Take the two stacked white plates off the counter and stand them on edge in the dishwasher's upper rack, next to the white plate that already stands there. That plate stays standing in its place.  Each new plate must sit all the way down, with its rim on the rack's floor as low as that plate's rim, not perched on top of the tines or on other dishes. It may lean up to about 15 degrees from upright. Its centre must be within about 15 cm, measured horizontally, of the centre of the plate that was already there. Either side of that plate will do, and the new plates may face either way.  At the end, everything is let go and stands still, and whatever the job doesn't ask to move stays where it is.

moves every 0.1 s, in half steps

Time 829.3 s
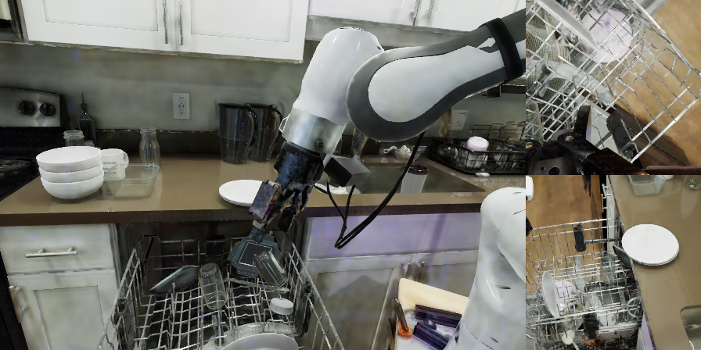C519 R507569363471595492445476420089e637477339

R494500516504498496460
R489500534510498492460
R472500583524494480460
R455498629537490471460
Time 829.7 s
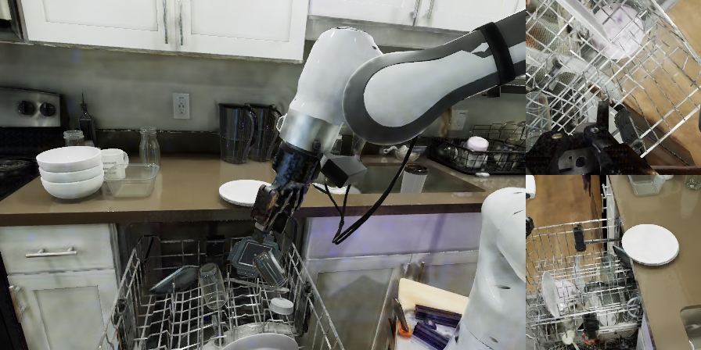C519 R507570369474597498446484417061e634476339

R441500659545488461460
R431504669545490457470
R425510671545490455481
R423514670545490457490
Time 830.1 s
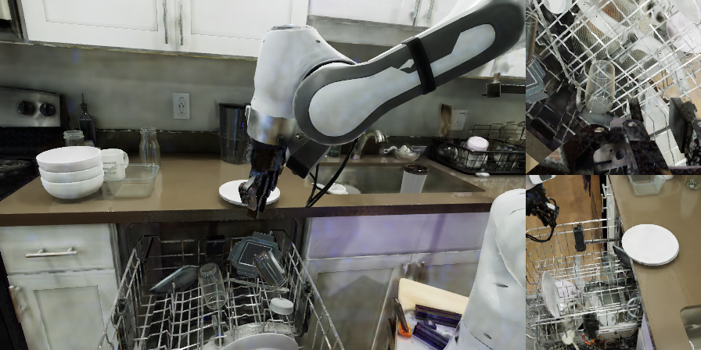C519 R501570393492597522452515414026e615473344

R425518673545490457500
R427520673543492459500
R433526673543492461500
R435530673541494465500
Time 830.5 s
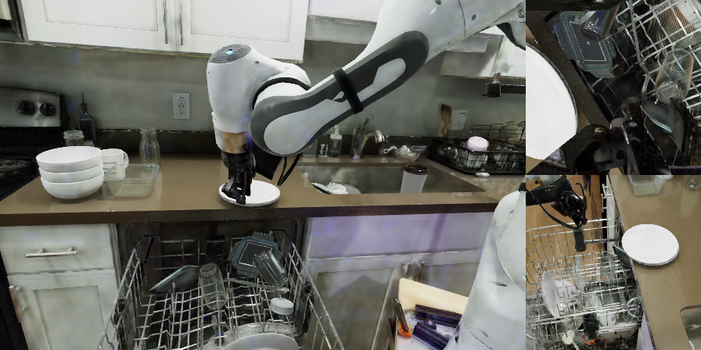C519 R493574418509589544464544418025e595474356

R443540663537494469500
R451548651533496473500
R463552625524498480500
R474552603518500486500
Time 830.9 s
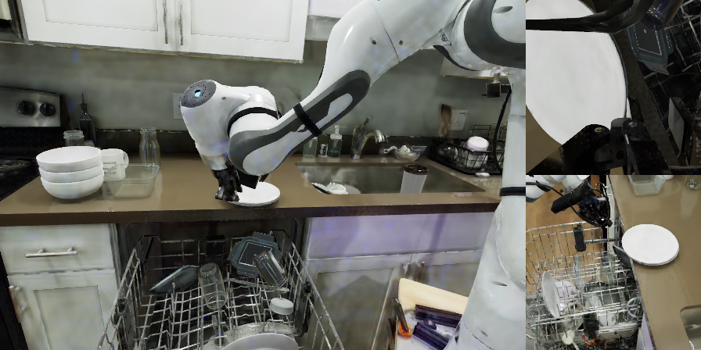C519 R488583438518580557474560424025e581480367

R483538574512502492500
R487522550510502496500
R487506532506502498500
R490494520
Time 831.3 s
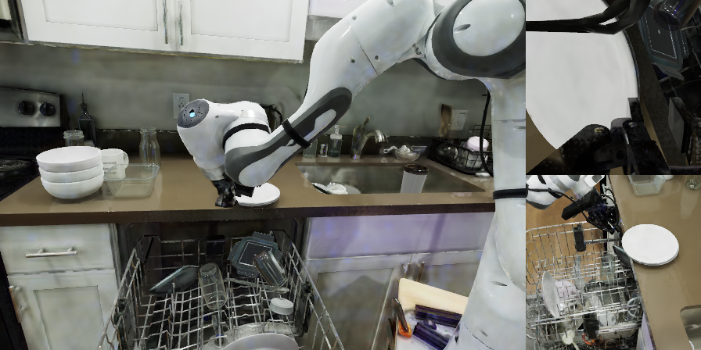C519 R488589444521578559476563426025e576484371

R490488516
R492486514
R494488514
R496490514
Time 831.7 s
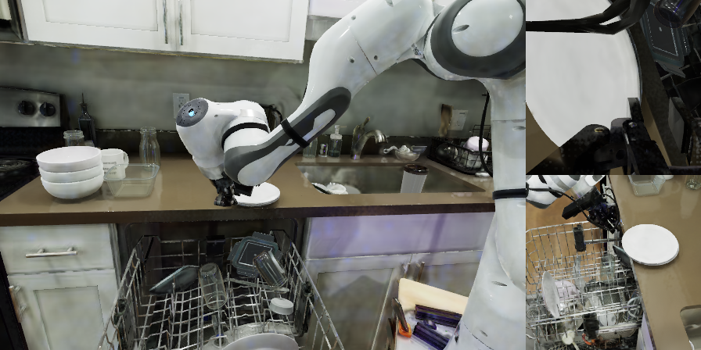C519 R487588445520578560476563426025e575484371

R496492512
R498496508
R498498504
hold
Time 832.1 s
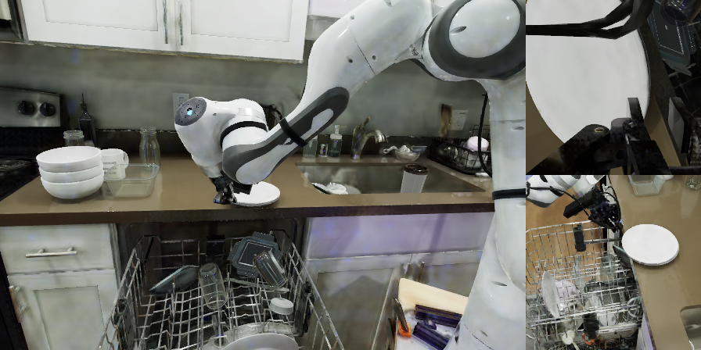C519 R487587446521577560476564427025e575484371

hold
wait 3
R506510508
R512520518
R515530526
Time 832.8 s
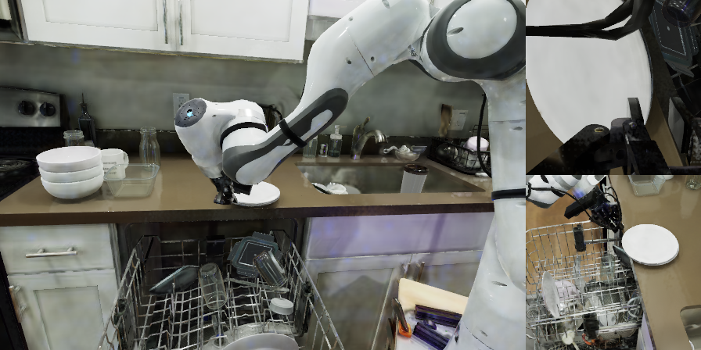C519 R487588447522576561476564428025e575485372

R515538532
R511534526500498504500
R506530518
R502524510500496506500
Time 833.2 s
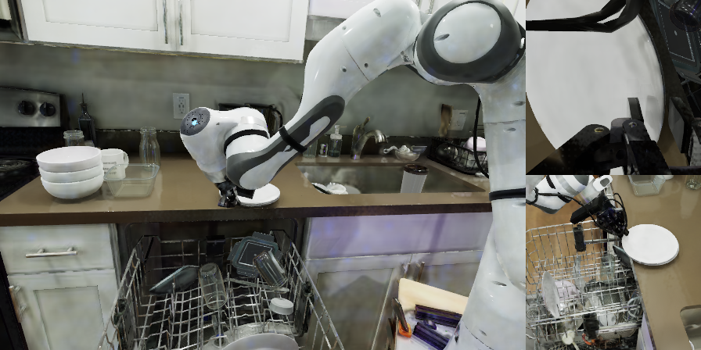C519 R489592452523576561476565428025e573486374

R502518506
R502514502
R504512502
R504510500
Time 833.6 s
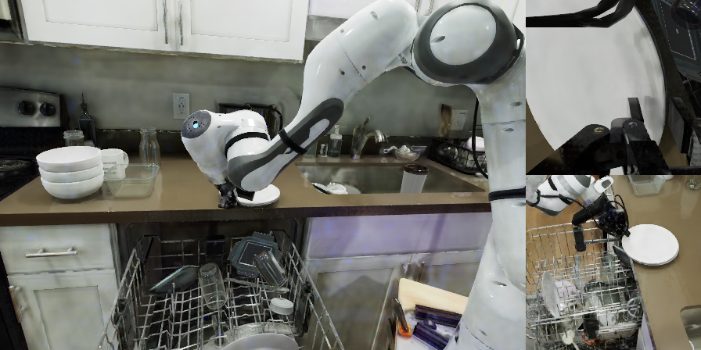C519 R489593453522576561475565428025e573487375

R504510498
R504510496
R502508496
R504506496498498502474
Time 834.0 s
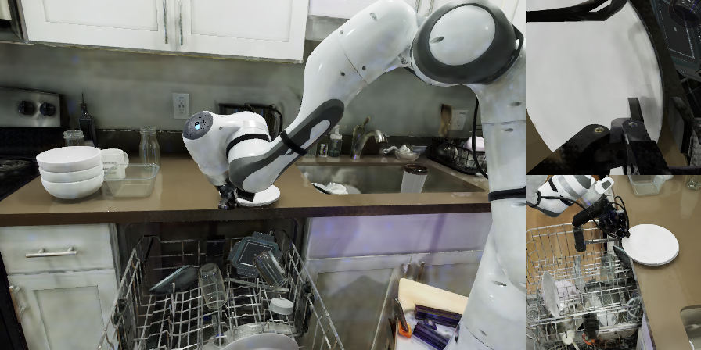C519 R489594453521576561475565428024e573487375

R506502498498498502474
R504498498500500500477
R504494498500500500487
R504494498500500500489
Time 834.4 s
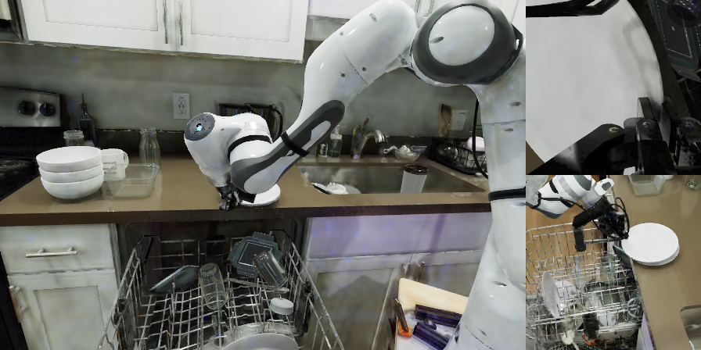C519 R489595453520577561476564427010e573487375

R504494498500500500489
R504494498500500500489
R504494498
R504494498
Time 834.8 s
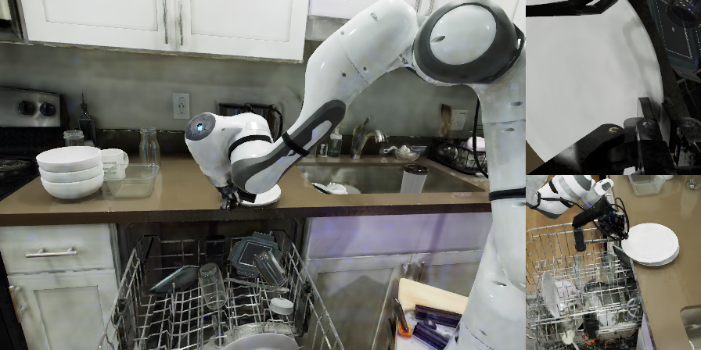C519 R489595453520577561476564427010e573486375

R502494498
R500496500
hold
hold
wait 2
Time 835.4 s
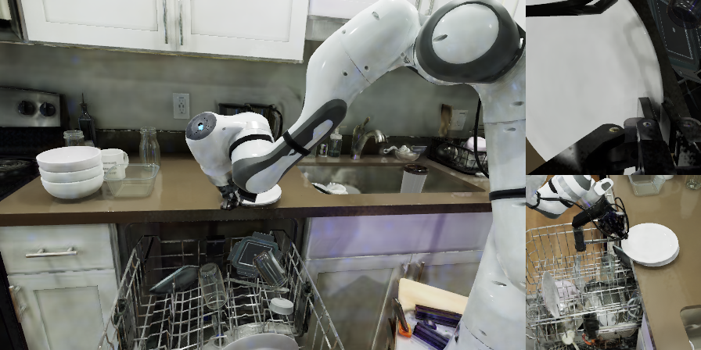C519 R490594453520577561476564427010e574486375

R500498500500500500516
R500498500500500500516
R500500500500500500516
R500502498498500500507
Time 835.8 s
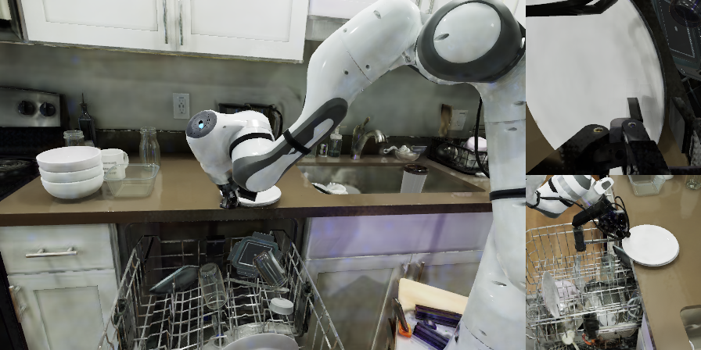C519 R490593453520576562475565428026e574486374

R500506496
R500510496
R500510496
R498508498
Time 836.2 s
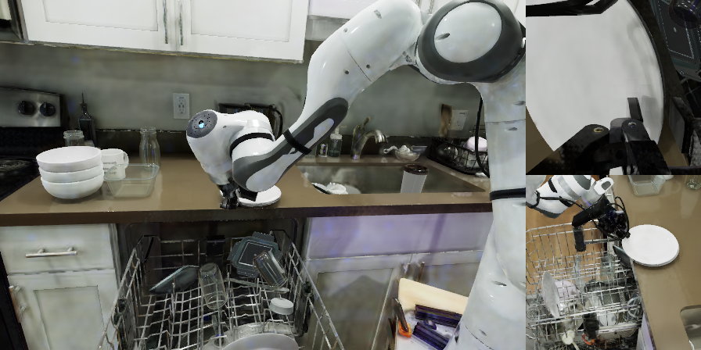C519 R490594453520577561475564428026e574486374

R498506498
R496504500
R496504500
R494502500
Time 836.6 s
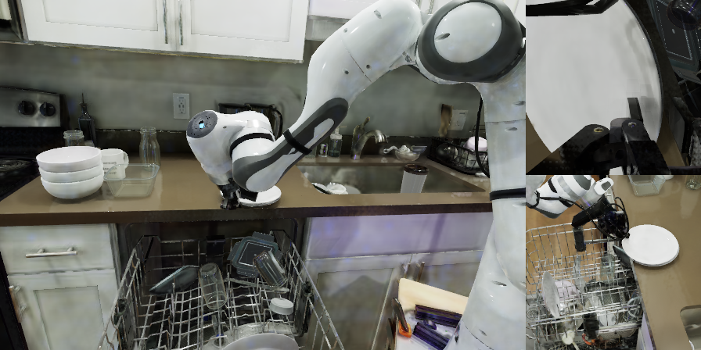C519 R490594452520577561475564427026e574486374

R494500498
R494500498
R494498500
R496498500
R496498500
R496498500502500500474
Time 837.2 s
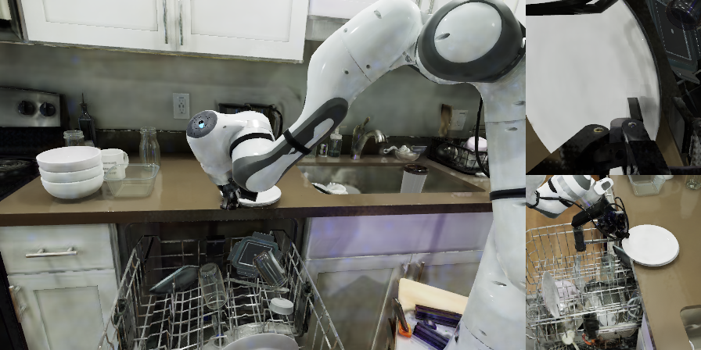C519 R490594452520577561476564427025e574486374

R496498500502500500474
R496498500502500500477
R496498502502502500487
R498500500500502500493
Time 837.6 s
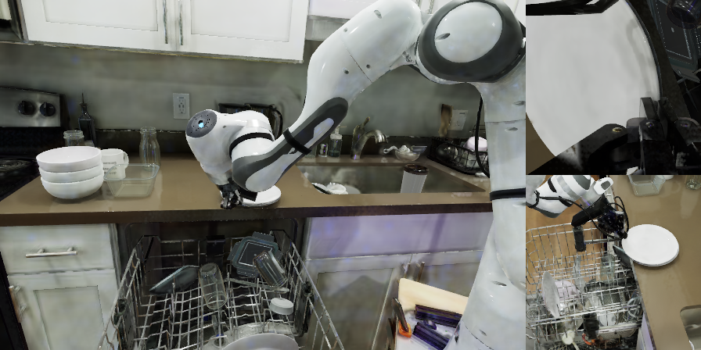C519 R490594452520577561476564427007e574486374

R498502500500502500493
R498502502500502500493
hold
hold
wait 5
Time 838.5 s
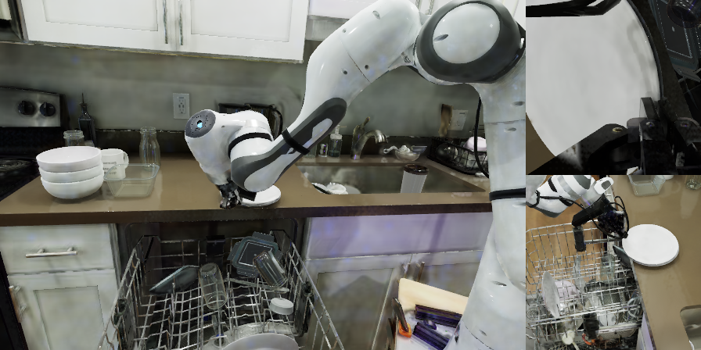C519 R489594452520577561476564427007e574486374

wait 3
R502496500
R504492500
R504480502
R506466506
R508446508
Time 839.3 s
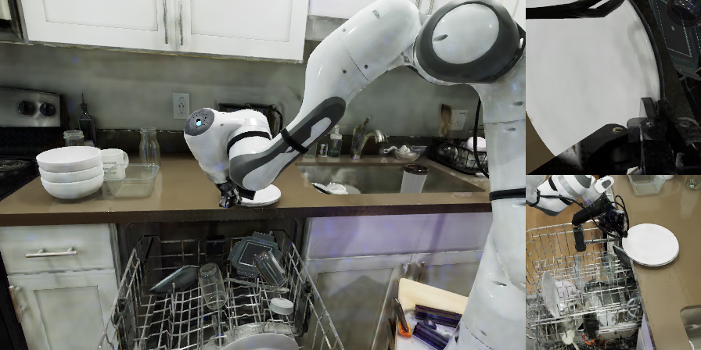C519 R489593453520577560474563427007e574486374

R510426512
R514400510
R516380508502494498494
R520360494500494496494
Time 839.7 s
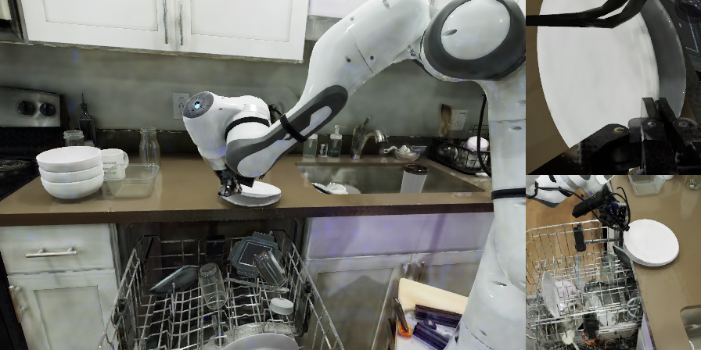C519 R489584454521578559472563427005e576484373

R522348482498492496495
R529344451492488498496
R534342425488486498496
R544360391476480500496
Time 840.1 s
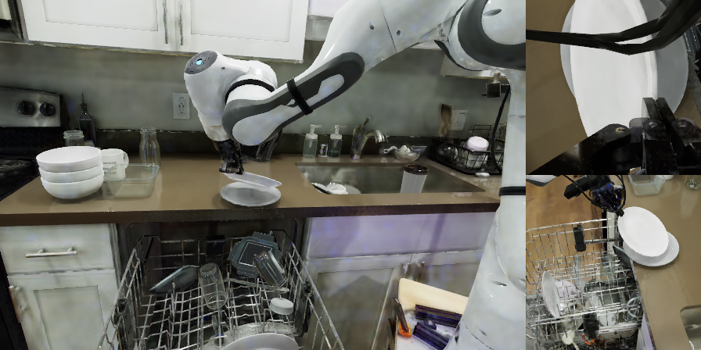C519 R489566446519582554473557422004e584479367

R553378363466474499496
R561416347456468501496
R567446343452466501496
R569480355448464503496
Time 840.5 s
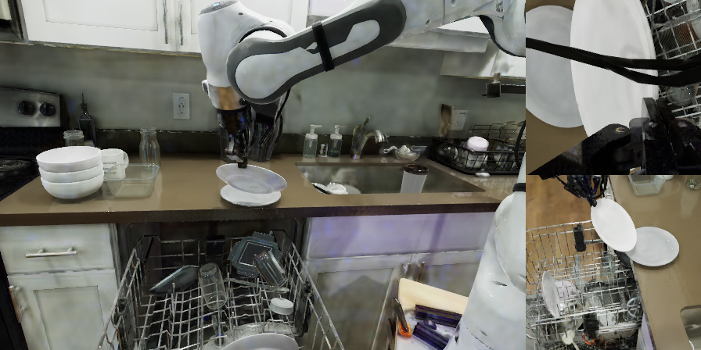C519 R493556423512594532482534408004e595475358

R569504367446464505496
R564528381446464507496
R560546393444464507496
R556572403444464507496
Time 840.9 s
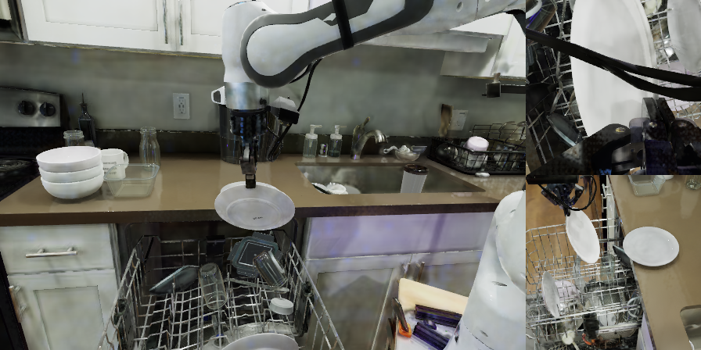C519 R499563403508600502496502400004e601473354

R552592407444466509496
R546616423450470509496
R537636439458472511496
R523644462470478511496
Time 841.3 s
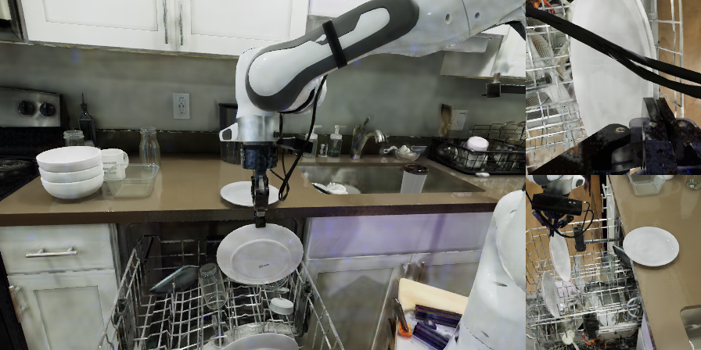C519 R505581389508596474510474404004e600473356

R514648478480484510496
R508626494490488508496
R504604502496492508496
R500568510500494508496
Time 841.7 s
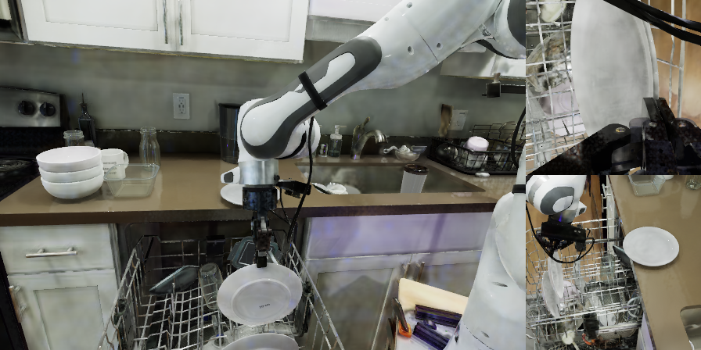C519 R506602386509594466514465407004e592476361

R500540512504496508496
R500514514504496508496
R502498512506496508496
R502490512506496508496
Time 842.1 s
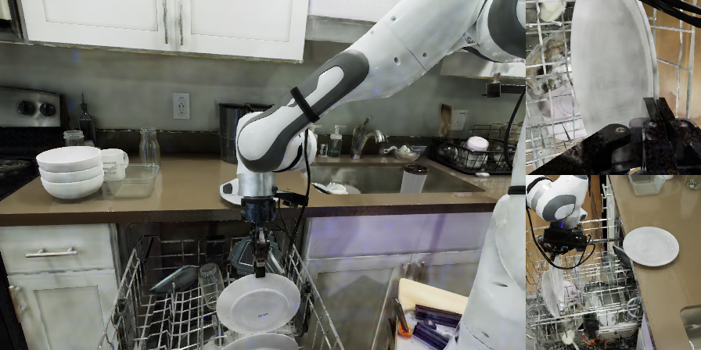C519 R506607386509593466514465408004e588477363

R504488512506496508496
R504486512506496508496
R504486514506496508496
R506488510504498506496
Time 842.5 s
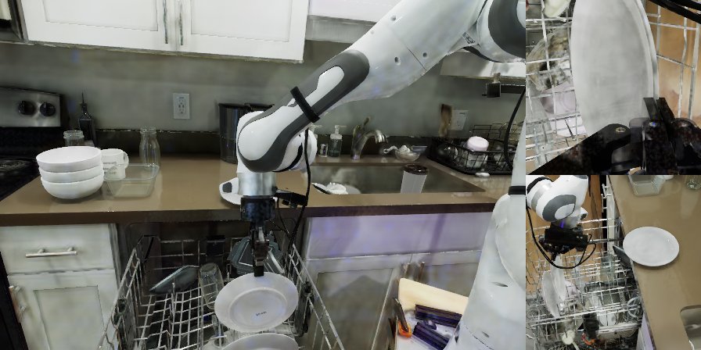C519 R505607387507594467515466407004e589477363

R510488506504498504496
R510490500
R506492498
R504496498
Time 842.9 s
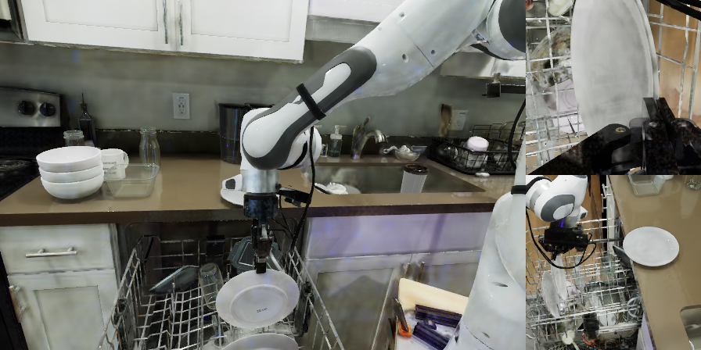C519 R506605387506594468517467407004e591476362

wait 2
R498504504
R498504504
R498504504
R498504504
R498504502
R498504502
R498504502
R498504502
R498504502
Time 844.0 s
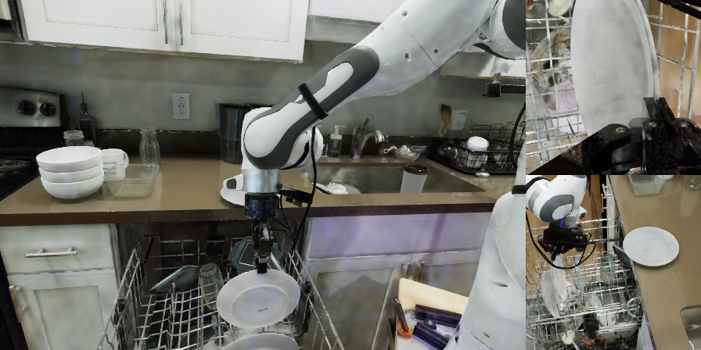C519 R507605387506595468517467407004e591476361

R496502502
R496500502
R496498502
R496498502
R496498502
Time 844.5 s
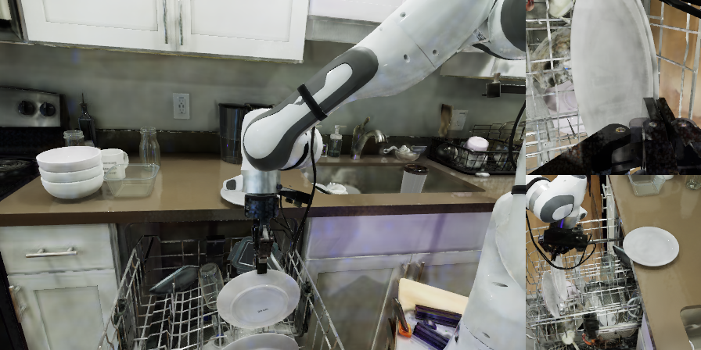C519 R507605387506595468517468407004e591476362

hold
hold
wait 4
R502510492498500500496
R502520486496500500496
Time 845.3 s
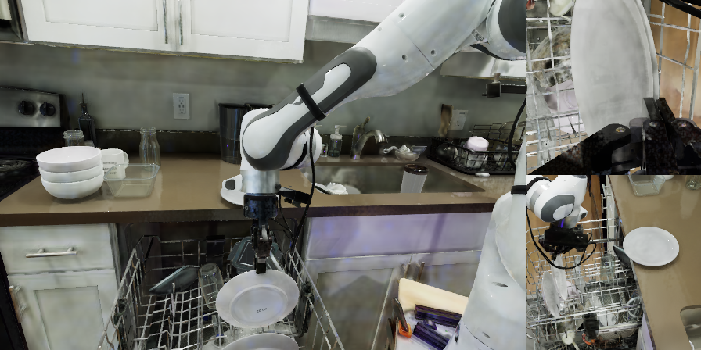C519 R506606387506595468517468407004e590476362

R502550484494498500496
R500576484492498500496
R496598488492498502496
R496610490494498502496
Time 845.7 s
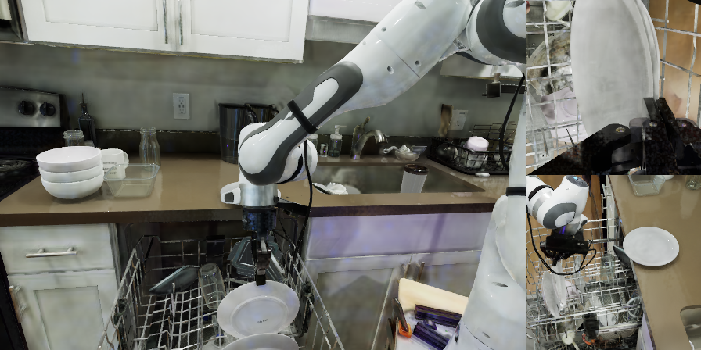C519 R507615386508594466516466408004e585478365

R496608494
R496602494
R494582492
R494566492498500506496
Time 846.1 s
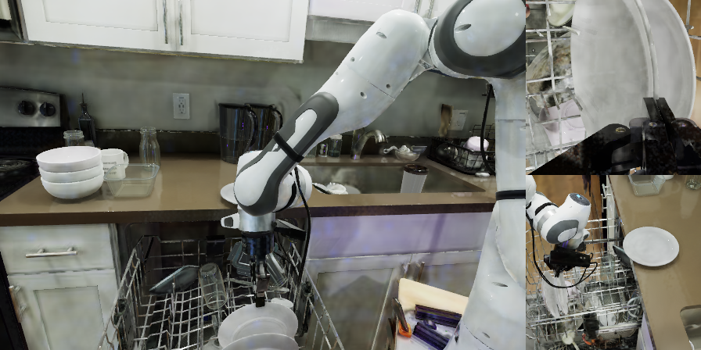C519 R507630387509594466516465408004e576483370

R492544492500500506496
R492528494500500506496
R492514492500498506496
R492504492498498506496
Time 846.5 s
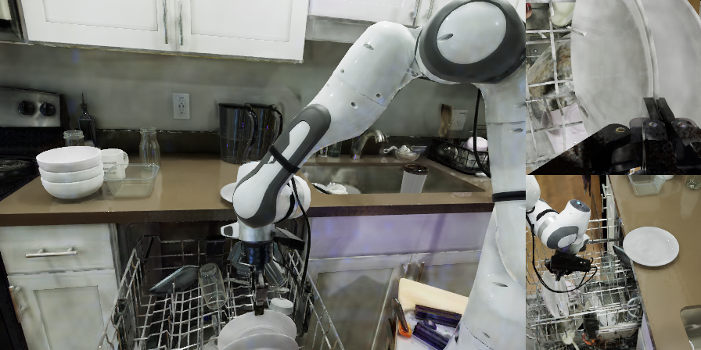C519 R507635387509594467516466407004e573486372

R494500492498498506496
R494500492
R496500492
R498500492
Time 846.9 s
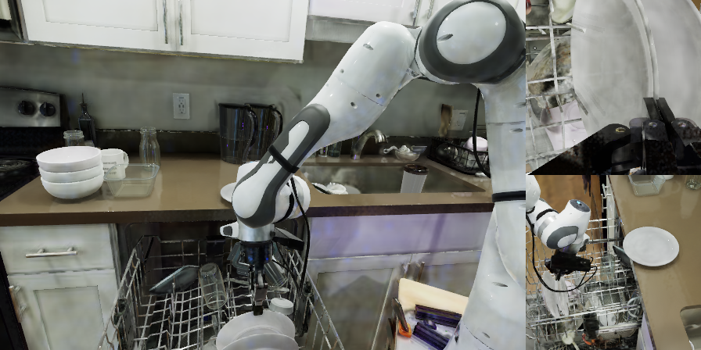C519 R506634386508594466517465408004e573486372

R498502494
R502502494
R504502496
R506502496
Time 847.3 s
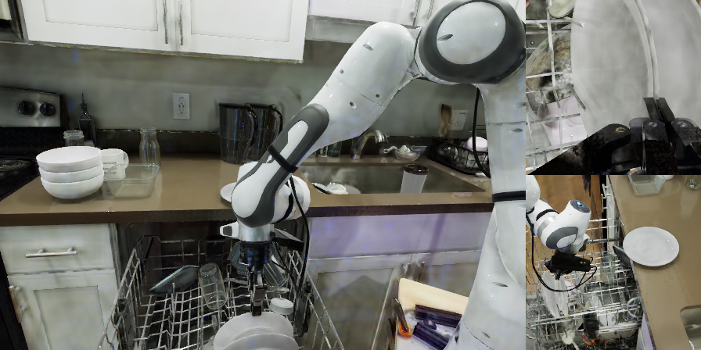C519 R506635386506594466518465408004e573486372

R506500498
R506500498
hold
hold
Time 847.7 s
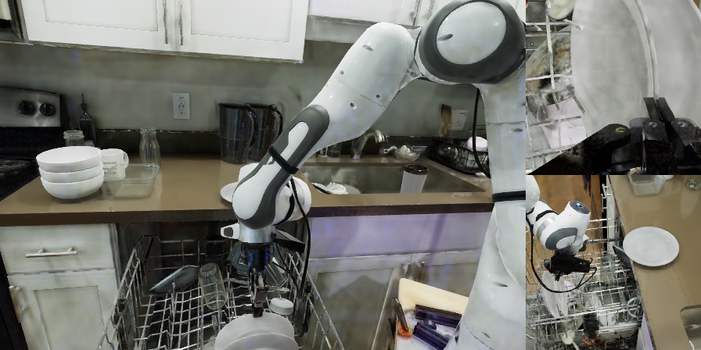C519 R506635386506594466518465408004e573486372

hold
R500496500
R500496500
R500496500
R500496500
R500496500
R500496500
R500496500
R500496500
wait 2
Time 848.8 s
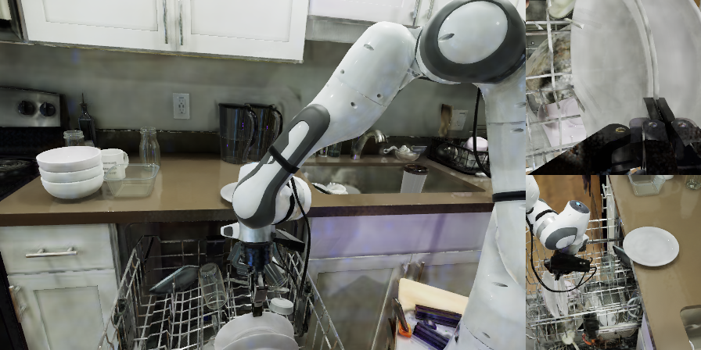C519 R506635386506594466518465408004e573485372

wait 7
R500502500
R500506500
R500506500500500500522
R500506500500500500522
R500506502500500500521
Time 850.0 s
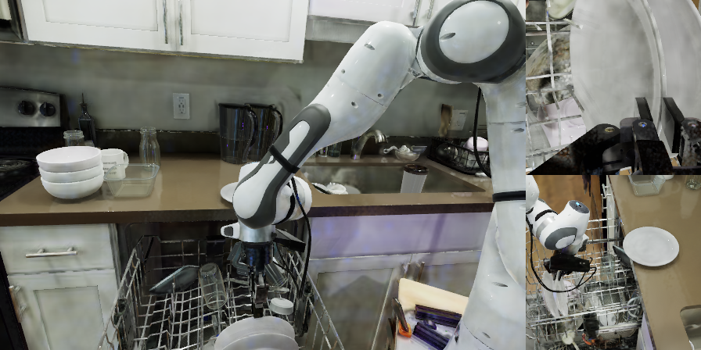C519 R506634386506594466518465408020e573485371

R500508500500500500511
R502510500
R502510500
R502510500
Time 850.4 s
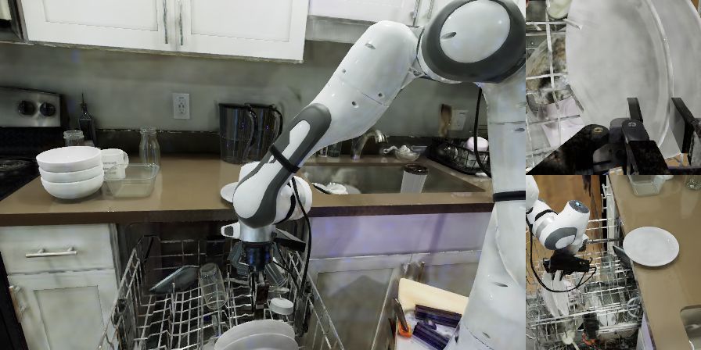C519 R506634385506594466518465408026e573485371

R500508502
R498508502
R498508502
R498508502
R498506502
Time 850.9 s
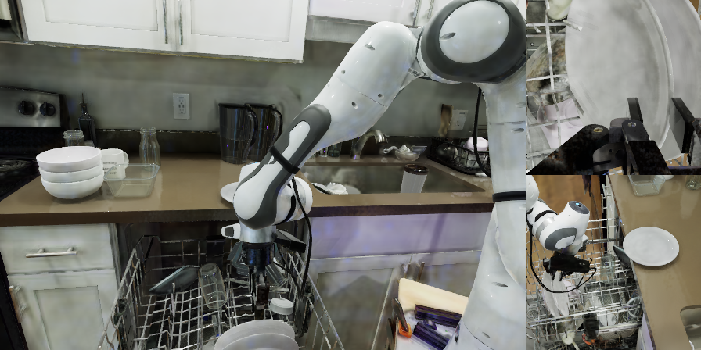C519 R507635385506594466518465408026e573485371

R498506502
R496502502
R496484506
R496466508
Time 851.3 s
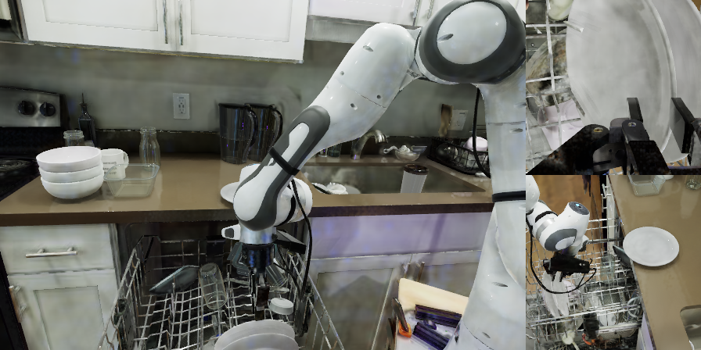C519 R507635385506594466518466408026e573485371

R494426516
R496386522502500500500
R497342532510502498500
R499310540518506496500
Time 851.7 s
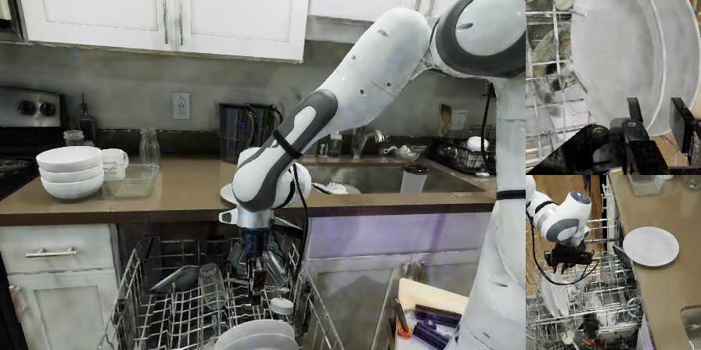C519 R503624389504595468518467407026e579482368

R499300554534510497500
R499300564546514495500
R498328576558518495500
R496354582564522495500
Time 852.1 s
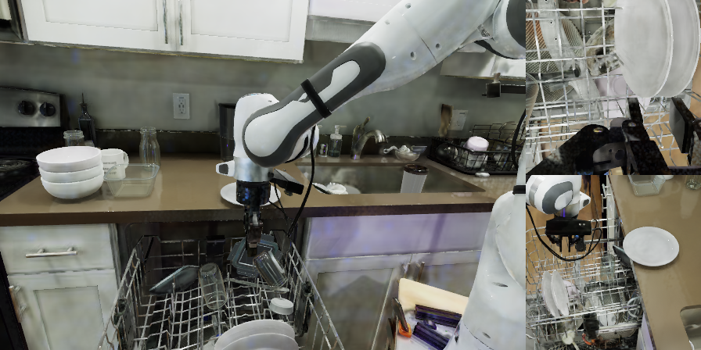C519 R500597399502599490514490402026e592475360

R494390590568524495500
R490414596570524497500
R484438604570524499500
R478452610572524501500
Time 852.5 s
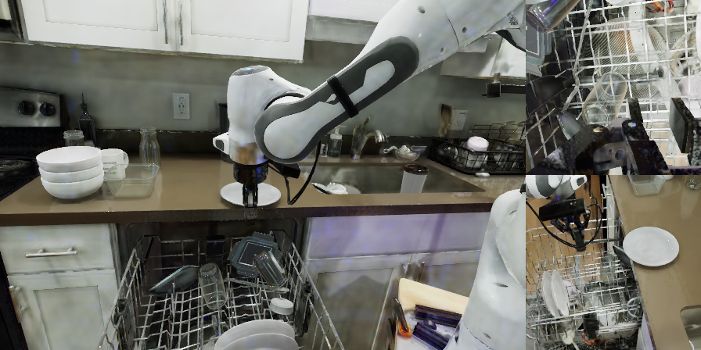C519 R499585413504597524505524403026e597474357

R476468618572524501500
R470480623572524503500
R467502629568524503500
R465518633564522503500
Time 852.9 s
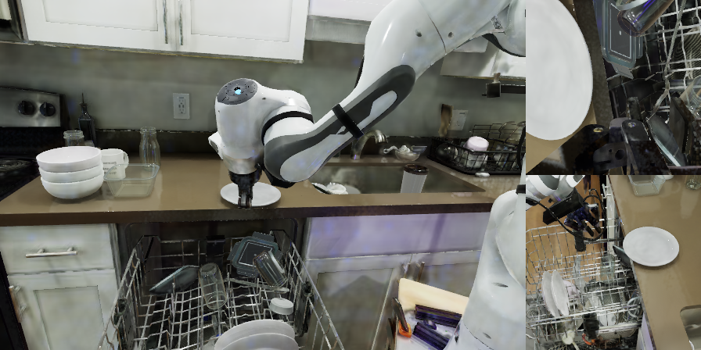C519 R496583429507583556497556417026e593475359

R474532621552520503500
R478538612542518503500
R484530588528514503500
R489518570520510502500
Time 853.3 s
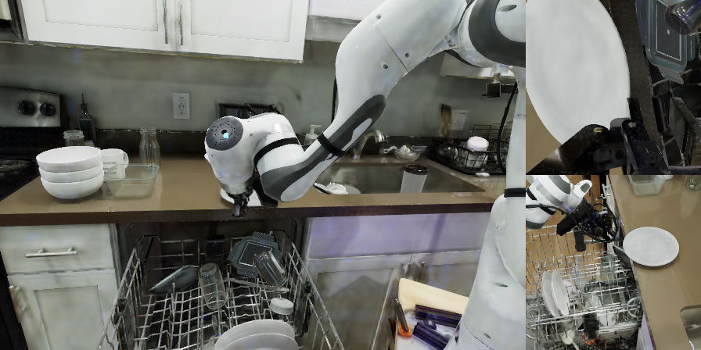C519 R494591441510572568492569428026e583479365

R491498548514508502500
R493486534512506502500
R493480526510504502500
R498478524510504502500
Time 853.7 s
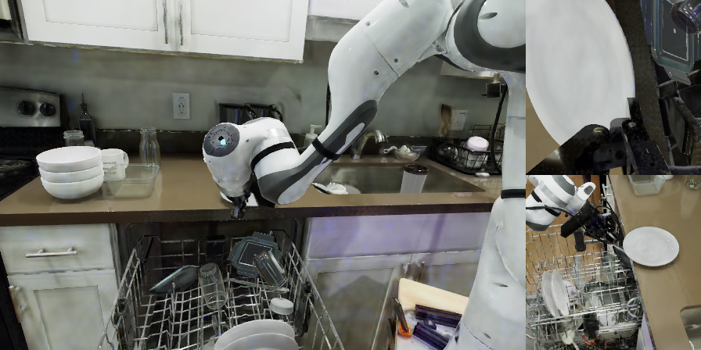C519 R493593444510572569491570429026e581480367

R498480522510504502500
R500480522510504502500
R500484518508504500500
R500490514506504500500
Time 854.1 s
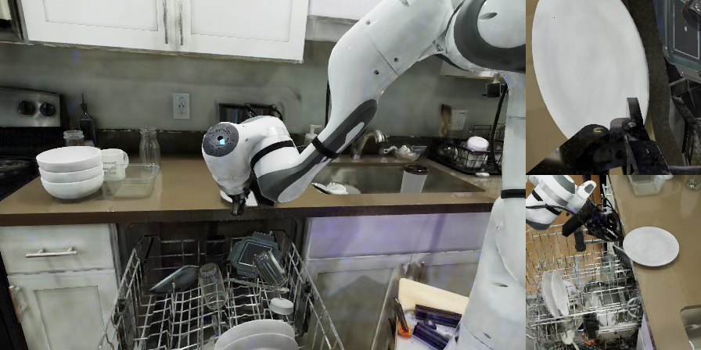C519 R493590446511569571490572432026e580480367

R500496508
hold
hold
hold
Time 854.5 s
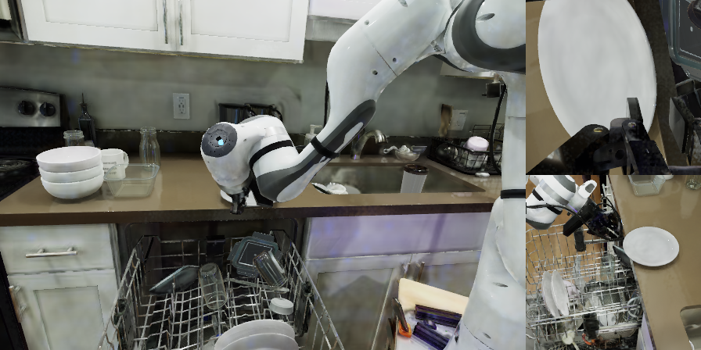C519 R493590447511568572489573433026e580481367

hold
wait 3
R502510506
R504520516
R506530524
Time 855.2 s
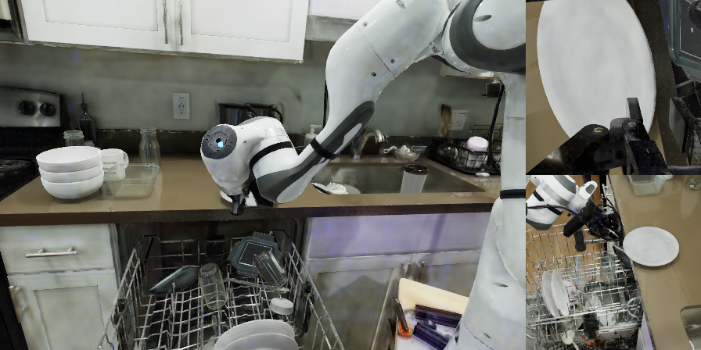C519 R494591448512568572489573433026e579481368

R505538532
R501534528
R496528522
R494522516496496504494
